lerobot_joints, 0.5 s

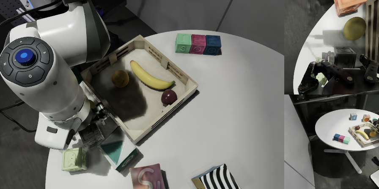R joints -23 39 -1 -113 1 150 -7, 543 -254 38, -2 1 -100, 29 96 0, 87. Camera 764 -264 571, -30 34 -89, 75 66 0
{"j1.pos": -23.5, "j2.pos": 38.7, "j3.pos": -1.2, "j4.pos": -112.8, "j5.pos": 1.2, "j6.pos": 149.7, "j7.pos": -7.5, "grip.pos": 100}

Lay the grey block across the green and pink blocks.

{"j1.pos": -23.8, "j2.pos": 39.6, "j3.pos": -0.8, "j4.pos": -112.6, "j5.pos": 1.2, "j6.pos": 151.7, "j7.pos": -7.5, "grip.pos": 100}
